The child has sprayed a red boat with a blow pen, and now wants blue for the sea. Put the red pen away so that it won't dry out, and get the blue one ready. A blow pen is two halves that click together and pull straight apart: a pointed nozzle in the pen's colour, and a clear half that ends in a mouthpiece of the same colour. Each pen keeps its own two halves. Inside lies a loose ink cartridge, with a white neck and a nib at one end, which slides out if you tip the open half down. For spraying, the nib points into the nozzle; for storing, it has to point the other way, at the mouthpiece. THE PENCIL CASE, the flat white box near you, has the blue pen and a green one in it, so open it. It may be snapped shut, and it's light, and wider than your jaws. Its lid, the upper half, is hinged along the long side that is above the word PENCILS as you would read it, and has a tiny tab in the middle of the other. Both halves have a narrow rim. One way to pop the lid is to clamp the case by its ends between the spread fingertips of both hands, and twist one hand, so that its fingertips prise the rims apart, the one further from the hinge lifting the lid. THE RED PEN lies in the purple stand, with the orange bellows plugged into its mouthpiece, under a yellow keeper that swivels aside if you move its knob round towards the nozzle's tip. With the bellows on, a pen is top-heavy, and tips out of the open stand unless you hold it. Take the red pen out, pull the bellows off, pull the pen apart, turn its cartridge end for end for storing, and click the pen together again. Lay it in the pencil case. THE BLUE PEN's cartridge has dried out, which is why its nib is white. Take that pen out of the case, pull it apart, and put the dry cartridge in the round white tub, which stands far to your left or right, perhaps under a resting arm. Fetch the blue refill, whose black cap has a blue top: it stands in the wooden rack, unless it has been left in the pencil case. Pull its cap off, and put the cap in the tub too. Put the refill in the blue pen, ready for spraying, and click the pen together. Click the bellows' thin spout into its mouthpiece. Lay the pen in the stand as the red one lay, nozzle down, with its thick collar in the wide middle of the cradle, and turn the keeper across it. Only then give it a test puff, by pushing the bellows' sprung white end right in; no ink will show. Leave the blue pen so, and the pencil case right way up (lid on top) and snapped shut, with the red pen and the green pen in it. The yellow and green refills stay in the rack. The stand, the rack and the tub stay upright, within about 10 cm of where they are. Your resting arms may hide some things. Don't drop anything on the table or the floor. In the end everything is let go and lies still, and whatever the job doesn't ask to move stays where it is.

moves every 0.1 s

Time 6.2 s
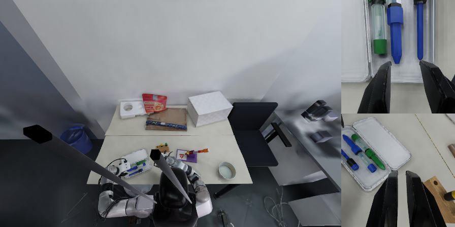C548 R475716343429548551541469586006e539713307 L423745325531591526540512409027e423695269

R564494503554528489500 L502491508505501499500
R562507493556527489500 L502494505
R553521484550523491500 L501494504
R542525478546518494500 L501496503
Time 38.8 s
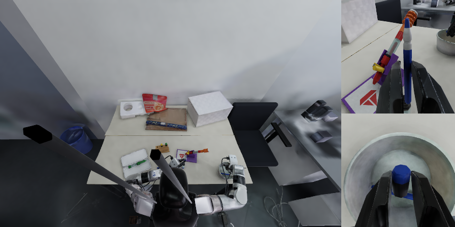C548 R604743330503592539599503485016e585692277 L527719335584514552552500415007e443713299

R500533498 L498499502513500481494
R501530496 L498500501512500483494
R501519497 L498499500509500490494
R500509499 L499501499505500496494
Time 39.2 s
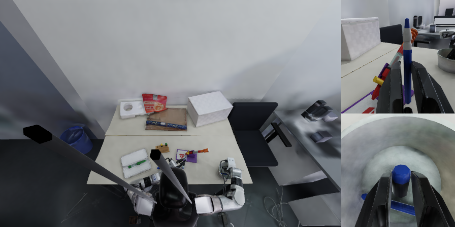C548 R605753329504592540599503485016e584698276 L527718336584489552553499415007e446720294

R500504499 L499501498
R498503499 L500502497
R498503499 L500502497
R498503500 L500502497
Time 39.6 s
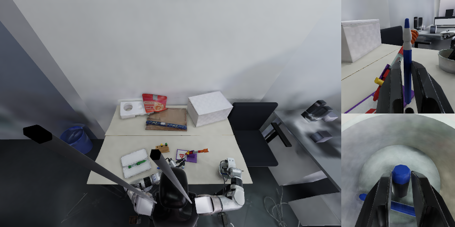C548 R605753329504592540599502485017e584698276 L527718336584488552553500415007e446720293

R498502500 L500502498
R499501499
hold
hold
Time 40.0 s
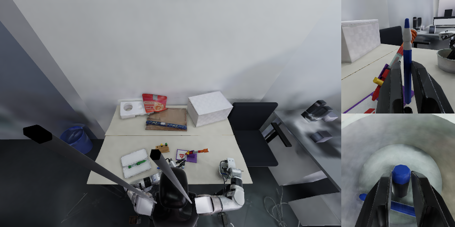C548 R604754329504592540599503485017e584698276 L527718335585488552552500415007e446721293

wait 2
R500500500500500500514
R500500500500500500513
R500500500500500500510
hold
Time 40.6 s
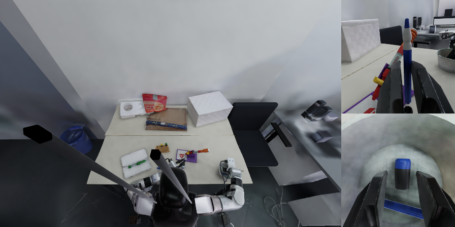C548 R604753329504592540599503485028e584698276 L527719336585488552552500415007e446721293

hold
hold
R500473500
R500445500
R498442500
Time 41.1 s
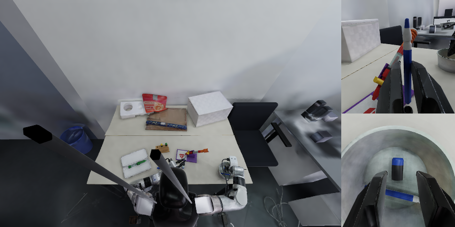C548 R606745329506592539599500485028e585693276 L527719336585488552552500415007e446721293

R496453501
R480476497507496504500
R468486494514493504500
R451490496523489505500
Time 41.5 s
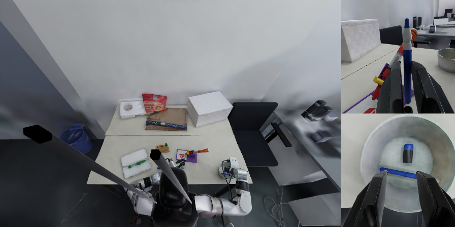C548 R599738324500590543599505489028e585692267 L527719336585488552552500415007e446721293

R442481505532487505500
R436483503535485504500
R433486502536484503500
R429493502536483503500
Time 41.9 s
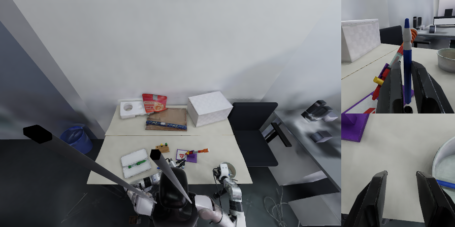C548 R579736323486571569599514505028e579705251 L527719336585488552552500415007e446721293

R426499503536482503500
R424506505535481503500
R422510505535481503500
R424514505532481503500
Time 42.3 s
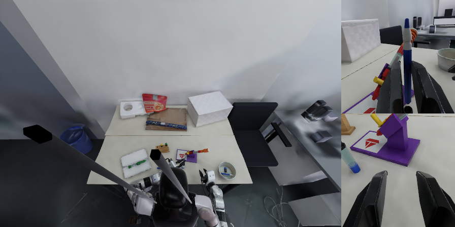C548 R553738326468530590595511530028e560718241 L527719336585488552552500415007e446721293

R427518504529482503500
R434517505525483503500
R441517503521486503500
R461511499512490502500
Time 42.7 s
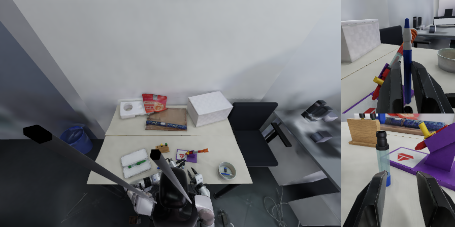C548 R535743329455505589589503545028e549726245 L527719336585488552552500415007e446721293

R477505495505494502500
R488500495501496502500
R490498497501497502500
R490498497501498502500
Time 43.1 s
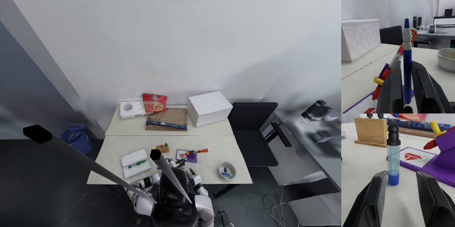C548 R532745328452502588588501548028e548727247 L527719336585488552552500415007e446721293

R491497498501498502500
R493498498
R496499499
R498499499
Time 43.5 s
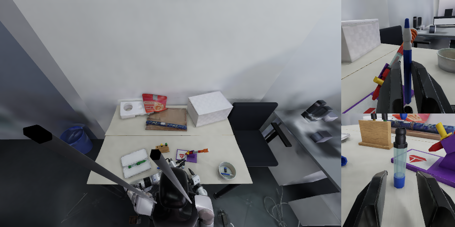C548 R530745328450501587587502550028e548727247 L527719336585488552552500415007e446721293

R499498500
hold
hold
hold
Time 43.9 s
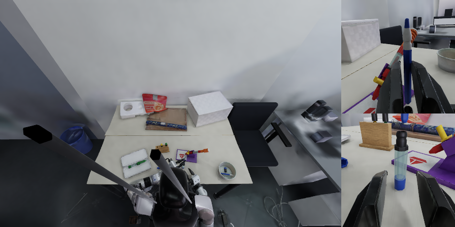C548 R530744328450500587587501550028e548727247 L527719336585488552552500415007e446721293

hold
R499501503500497500509 L499501500
R497501505500495500509 L499502499
R497502508499492500505 L498503499
R497503509499491501500 L499504499
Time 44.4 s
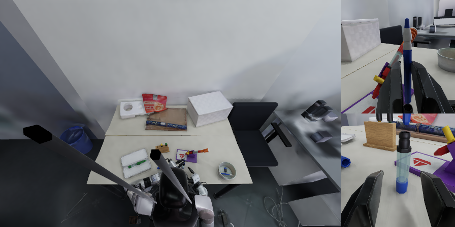C548 R528744330444500583583501556036e549727250 L526719335585488552552500415007e446721293

R498503509499491501500 L499506499
R499503508499492501500 L500508500
R498502507499495500500 L501508499
R497501508 L501508499
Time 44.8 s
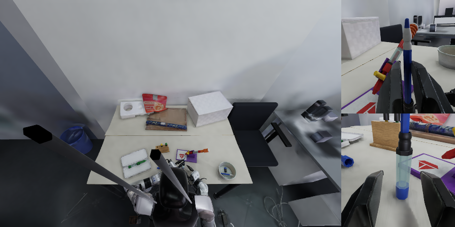C548 R527745333437500578578501563036e552729254 L526722335584488552553500415007e446722292

R495501509 L501514499
R494501511 L502519500
R494501511 L501522500
R494501510 L501522500
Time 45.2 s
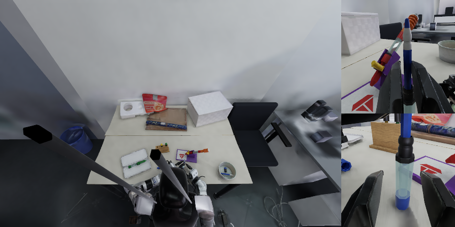C548 R524745336436500577577502564036e551729257 L526729335584488552553500415007e449724290

R496501506 L501515499
R499501503 L501507499
R500501502 L501501498
R501500502 L502500498
